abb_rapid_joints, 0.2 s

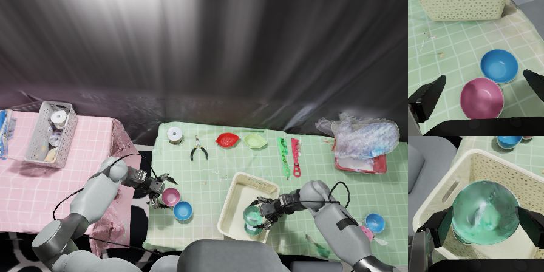R joints -59 41 -3 92 -5 5 -68, 265 -145 140, -15 60 -79, 97 24 0, 82. L joints 39 -46 22 -64 -8 -22 66, 339 177 97, -15 -69 -71, -98 21 0, 100. Camera 73 36 1485, 37 2 -93, 5 -100 0
T_ROB_R: MoveAbsJ [-58.6,40.6,-3.5,92.2,-4.8,4.7,-67.8], vmax, fine, tool0;
T_ROB_R: g_MoveTo 81.7;
T_ROB_L: MoveAbsJ [38.9,-45.6,21.7,-64.2,-8.0,-22.4,66.4], vmax, fine, tool0;
T_ROB_L: g_MoveTo 100.2;

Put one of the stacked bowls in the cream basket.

T_ROB_R: MoveAbsJ [-55.3,43.3,-6.2,91.6,-7.3,5.5,-70.8], vmax, fine, tool0;
T_ROB_R: g_MoveTo 60.4;
T_ROB_L: MoveAbsJ [38.1,-45.7,21.3,-61.0,-9.0,-25.0,67.7], vmax, fine, tool0;
T_ROB_L: g_MoveTo 99.9;
